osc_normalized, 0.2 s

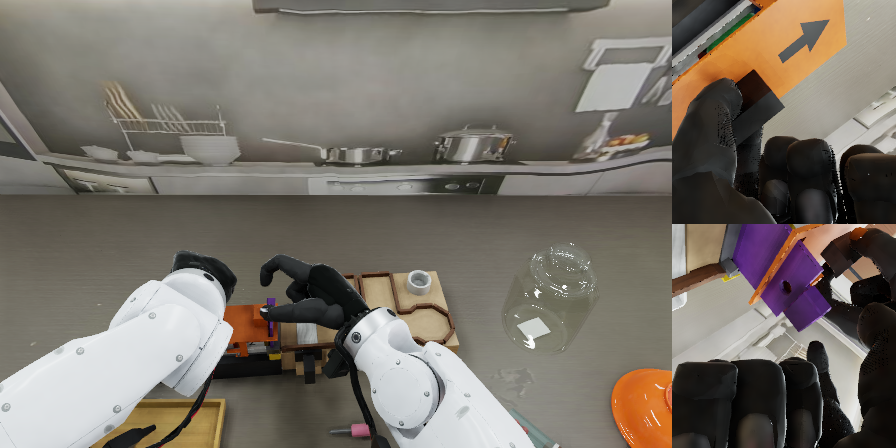R 503 82 141, -10 98 -17, -99 -11 0, 34, tips -23 -129 177, -25 -180 178, -13 -137 112, 2 -131 102, 13 -132 90. L 500 168 99, 1 -1 -100, 99 14 1, 13, tips 8 135 180, 2 165 177, 2 139 117, 13 138 107, 27 128 86. Camera 73 -8 682, 73 0 -68, 1 -100 1

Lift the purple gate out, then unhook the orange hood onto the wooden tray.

[0.004, -0.002, -0.004, 0.000, 0.000, 0.000, 0.19, 0.000, 0.000, 0.000, 0.000, 0.000, 0.000, 0.000, 0.000, 0.000, 0.000, 0.000, 0.000, 0.000, 0.000, 0.000, 0.000, 0.000, 0.000, 0.000, 0.000, 0.000, 1.00, 0.000, 0.000, 0.000, 0.000, 0.000, 0.000, 0.000, 0.000, 0.000, 0.000, 0.000, 0.000, 0.000, 0.000, 0.000]
